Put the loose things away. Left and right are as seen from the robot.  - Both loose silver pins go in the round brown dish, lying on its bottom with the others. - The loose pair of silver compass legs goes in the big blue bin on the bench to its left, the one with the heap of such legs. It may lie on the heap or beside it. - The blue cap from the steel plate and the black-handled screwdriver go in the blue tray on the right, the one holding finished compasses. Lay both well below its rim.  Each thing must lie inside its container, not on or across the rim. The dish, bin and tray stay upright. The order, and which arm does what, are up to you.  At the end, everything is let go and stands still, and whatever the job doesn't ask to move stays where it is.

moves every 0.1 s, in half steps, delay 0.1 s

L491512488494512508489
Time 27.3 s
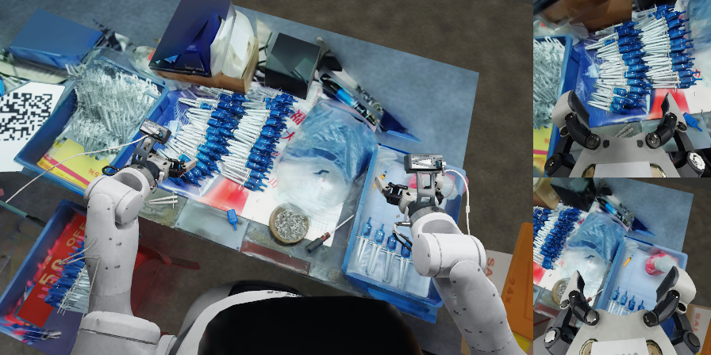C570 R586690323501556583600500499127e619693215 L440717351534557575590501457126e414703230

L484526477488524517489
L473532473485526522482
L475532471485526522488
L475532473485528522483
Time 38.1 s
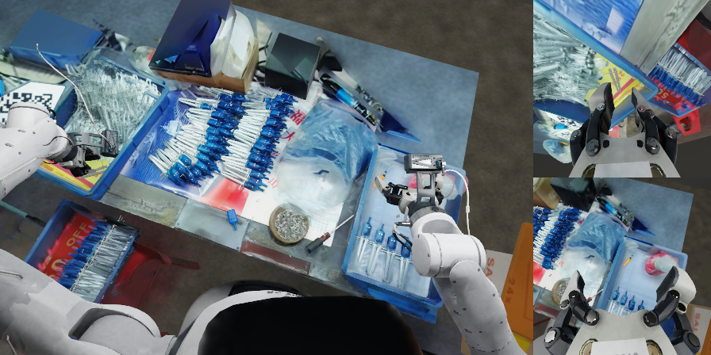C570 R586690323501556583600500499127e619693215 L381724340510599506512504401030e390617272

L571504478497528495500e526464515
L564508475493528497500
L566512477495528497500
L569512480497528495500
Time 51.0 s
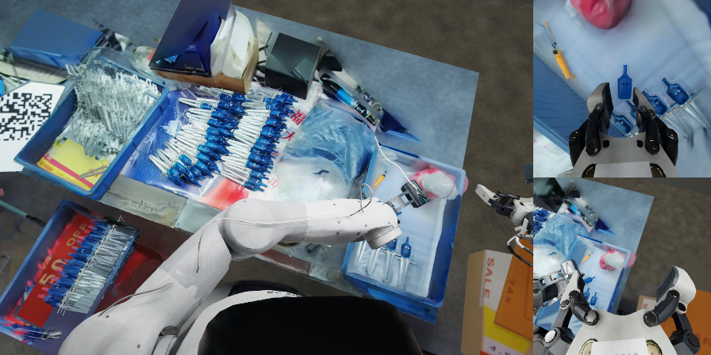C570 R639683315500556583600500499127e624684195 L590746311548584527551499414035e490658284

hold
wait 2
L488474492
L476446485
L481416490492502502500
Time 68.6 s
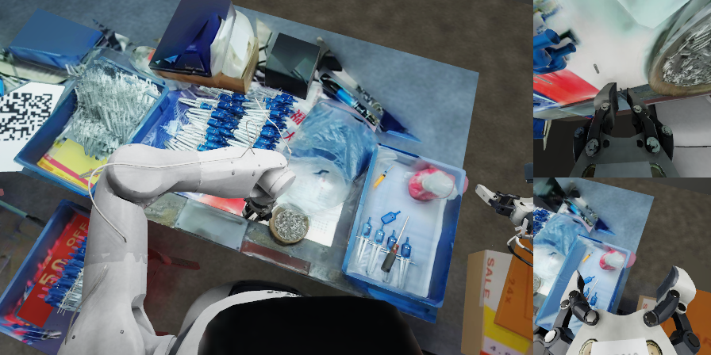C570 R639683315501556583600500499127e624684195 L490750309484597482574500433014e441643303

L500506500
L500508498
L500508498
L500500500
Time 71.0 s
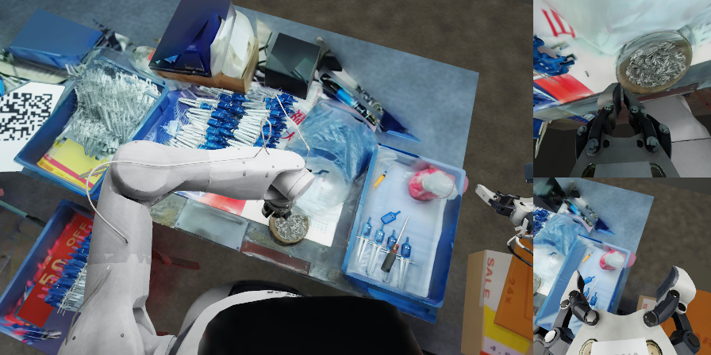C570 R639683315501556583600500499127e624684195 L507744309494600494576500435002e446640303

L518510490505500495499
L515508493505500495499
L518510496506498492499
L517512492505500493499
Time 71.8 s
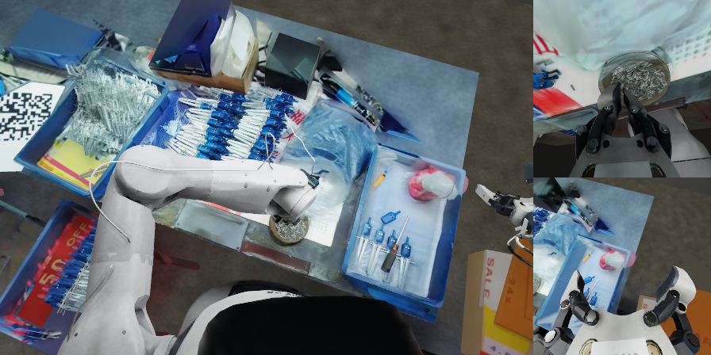C570 R639683315501556583600500499127e624684195 L513748308502600502576500436002e446645303

L511508495
L507504496502500498514
L504502499502500498512
L502502500500500500509
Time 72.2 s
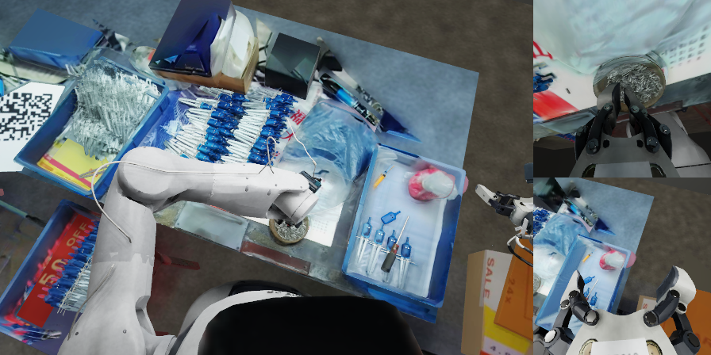C570 R639683315501556583600500499127e624684195 L515749307504600504576500436012e446646303

hold
hold
hold
hold
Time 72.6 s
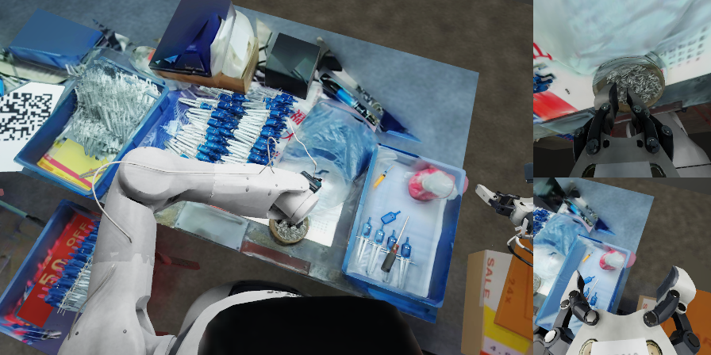C570 R639683315501556583600500499127e624684195 L515749307504600504577500436013e443645303

L473474518505500495500
L449450538510498491500
L441458548514496489500
L450480540512498489500
L468496520507500494500
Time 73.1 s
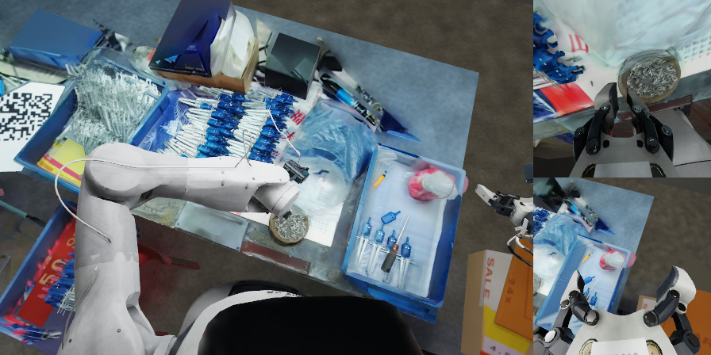C570 R639683315501556583600500499127e624684195 L505742315510599512577499437013e433641302

L471502519507498494500
L472504521507498494500
L466508520507498494500
L481504508
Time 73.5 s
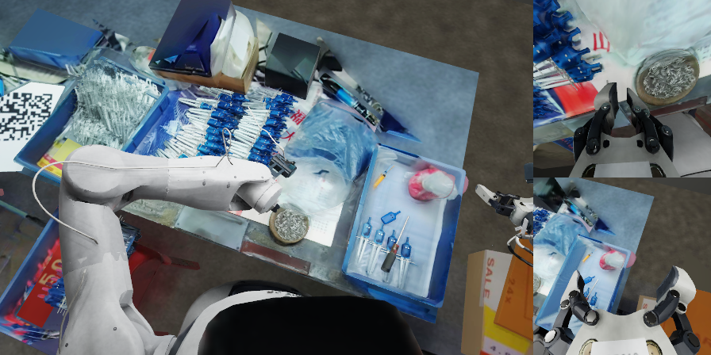C570 R639683315501556583600500499127e624684195 L500743320514597517578500437013e426641301

L485510506502500498500
L488512509503500497500
L483512508
L487510507503498497500
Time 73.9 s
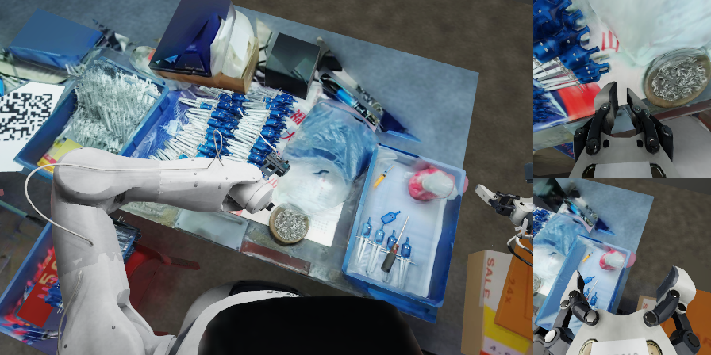C570 R639683315501556583600500499127e624684195 L497745321515597518578499438013e422642300

L490508509e484512493
L489510505
L493508504502500498500
L492506508503500497500
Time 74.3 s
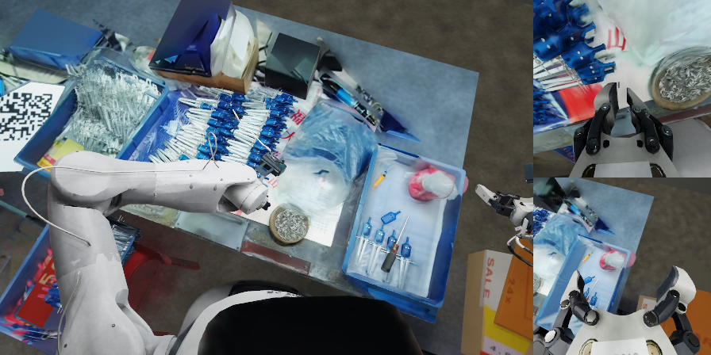C570 R639683315501556583600500499127e624684195 L495747323517596520578499438013e420643299

L493504504
hold
hold
hold
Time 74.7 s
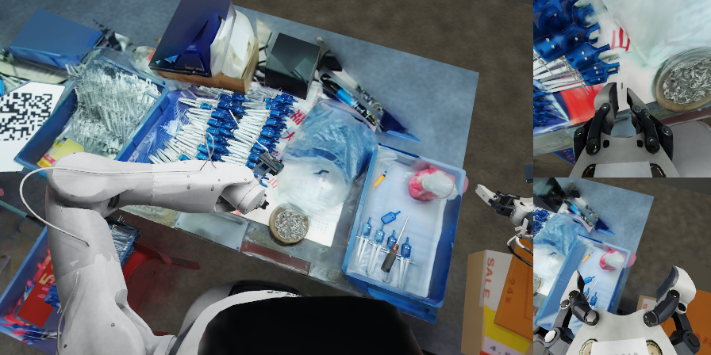C570 R639683315501556583600500499127e624684195 L494747323517596521578499438013e419644298

hold
L500506498500504500500
L500510498500506500500
L498514500500508500500
L498514500500508500500
L498514502
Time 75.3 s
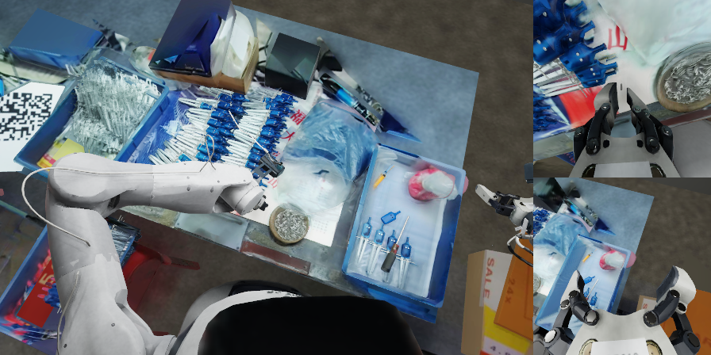C570 R639683315501556583600500499127e624684195 L494750323519596520575499434013e419644298

L500514502500502500500
L502510502
L500508502
L500506502
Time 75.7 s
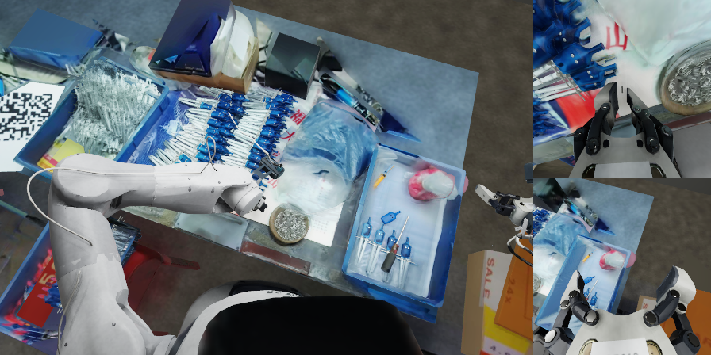C570 R639683315501556583600500499127e624684195 L494752323519596520574499433013e420645298

L500506502
L500500500
L500500500
hold
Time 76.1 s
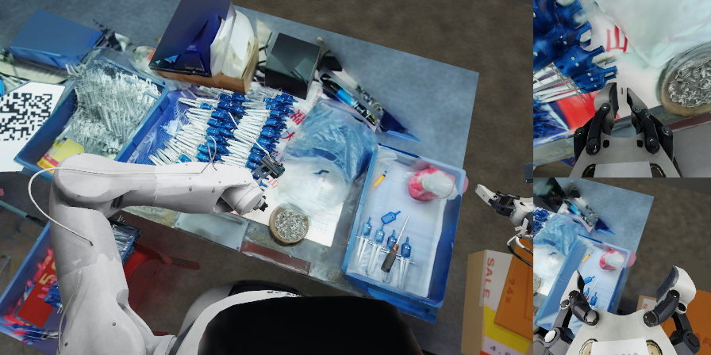C570 R639683315501556583600500499127e624684195 L494752323520596520574499433013e420645298

hold
L500500500500500500487
L500500500500500500487
L500500500500500500495
hold
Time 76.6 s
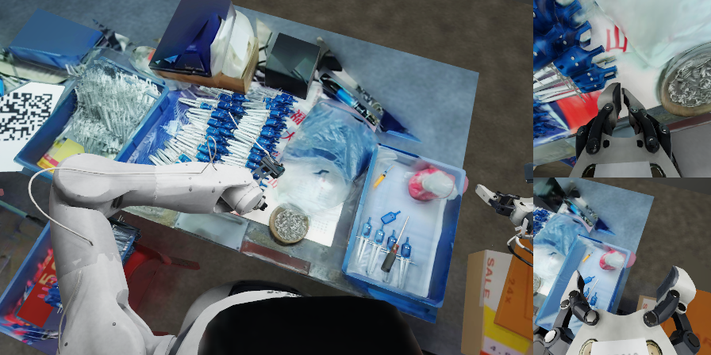C570 R639683315501556583600500499127e624684195 L494752323519596520574499433002e420645299

L528474477
L556448457
L550456468
L519482492
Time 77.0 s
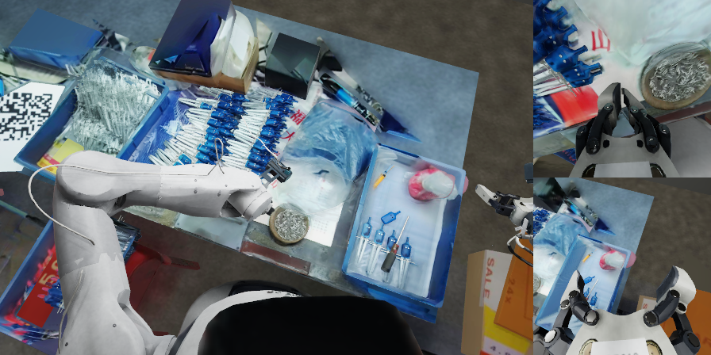C570 R639683315501556583600500499127e624684195 L501745318520596520574499433002e422644300

hold
hold
L518490490
L535480475
L550492468
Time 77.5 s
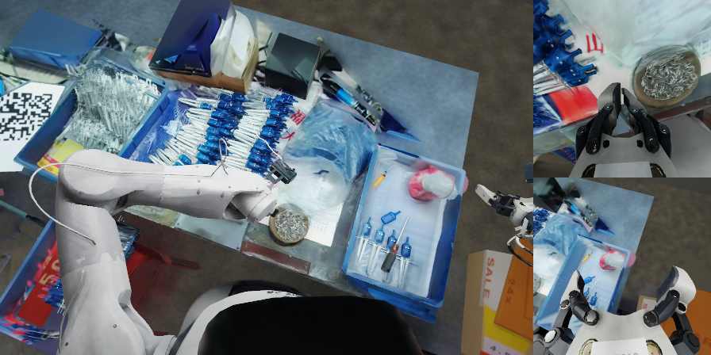C570 R639683315501556583600500499127e624684195 L504744316519596520575499433002e425644300

L548510468
L528512479
L525512484
L529512485
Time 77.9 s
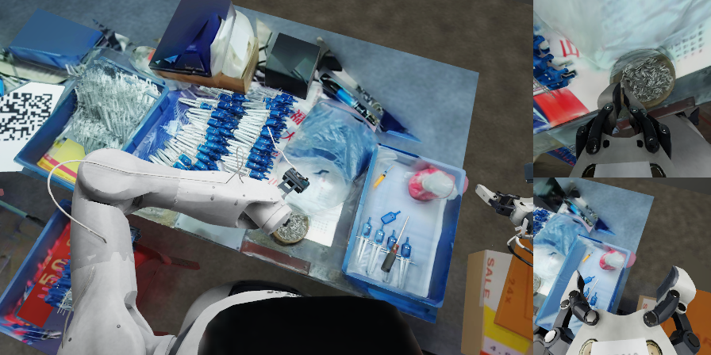C570 R639683315501556583600500499127e624684195 L511746311519596520574499433002e431646302

L532512478
L518508490
L515506493
L515506493
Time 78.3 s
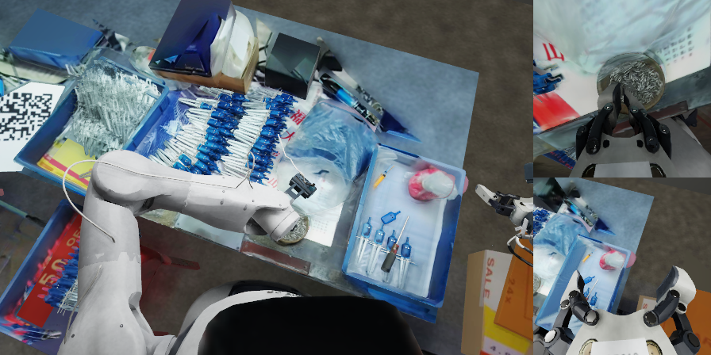C570 R639683315501556583600500499127e624684195 L515748308519596520574499433002e435649302

L516506490
L515504493
L513504495
L513504495
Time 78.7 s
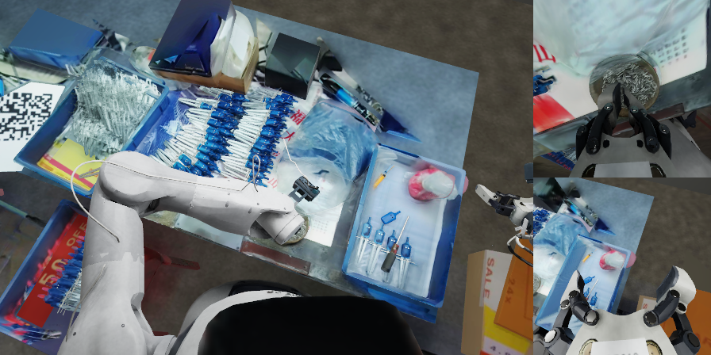C570 R639683315501556583600500499127e624684195 L517749306519596520574499433002e437650302

L513504493
L511504495
L506502499
hold
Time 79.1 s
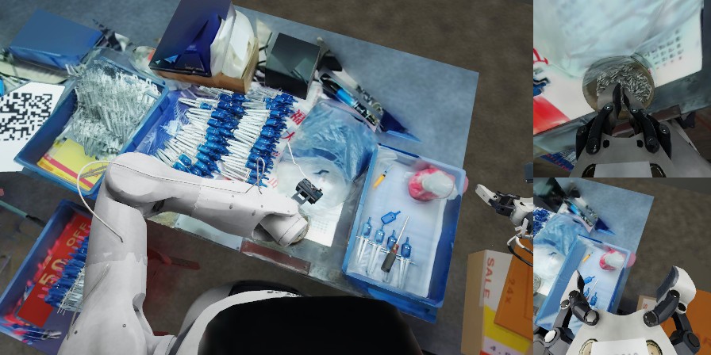C570 R639683315501556583600500499127e624684195 L519750305519596520574499433002e439651302

hold
hold
L502500502502500500514
L502502500502500500512
L499470494500500500508
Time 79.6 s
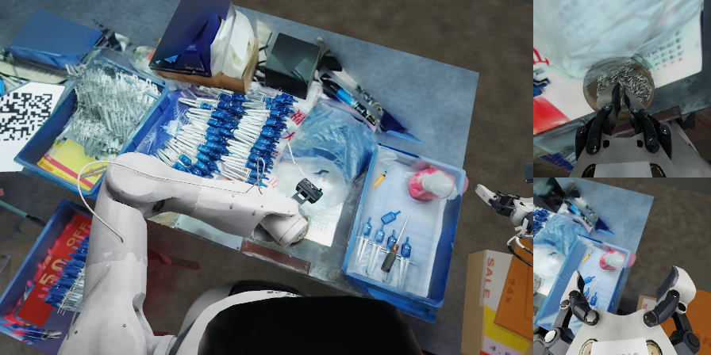C570 R639683315501556583600500499127e624684195 L519750306519596521574500433012e438650302

L494440491
L510410510502502498524
L525400521502502498524
L536390531502500498538
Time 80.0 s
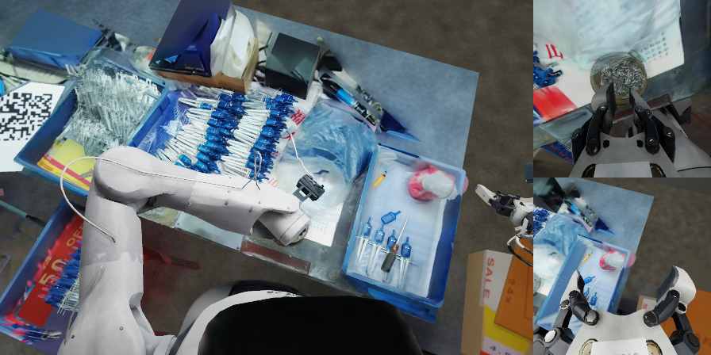C570 R639683315501556583600500499127e624684195 L520735306519596520574499433034e438642303

L538390532502500500526
L526432525504500499514
L511476512
hold
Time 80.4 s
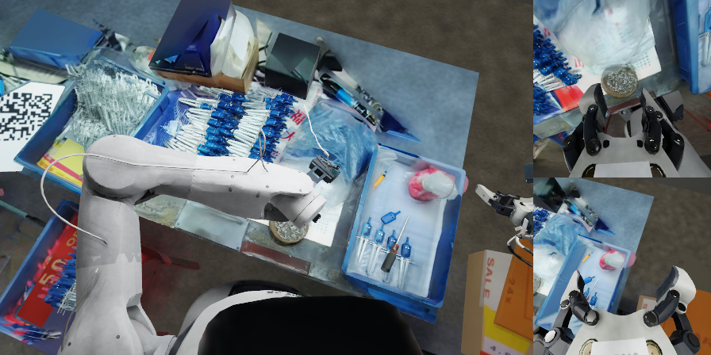C570 R639683315501556583600500499127e624684195 L525721310520596521574499433059e440634303

hold
hold
hold
hold
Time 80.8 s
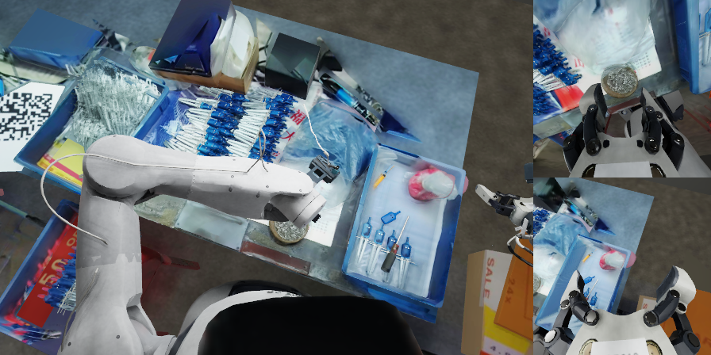C570 R639683315501556583600500499127e624684195 L525721310519596521574499433059e440634303

hold
hold
hold
hold
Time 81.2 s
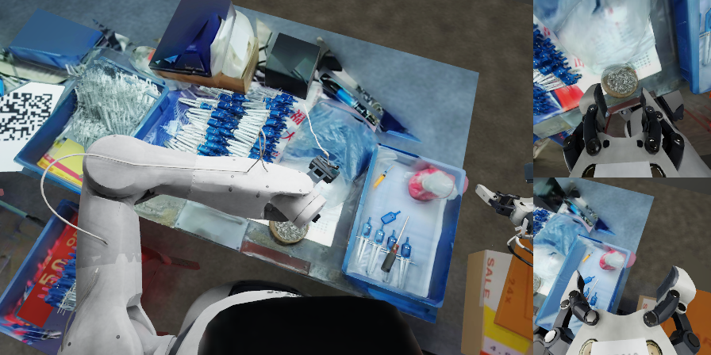C570 R639683315501556583600500499127e624684195 L525721310519596521574499433059e440634303

hold
hold
hold
hold
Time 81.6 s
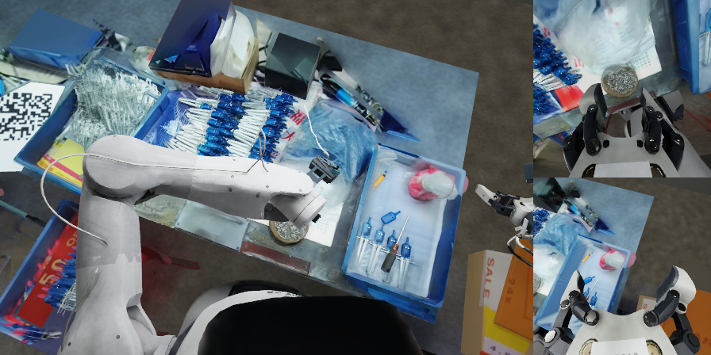C570 R639683315501556583600500499127e624684195 L525721310519596521574499433059e440634303

done
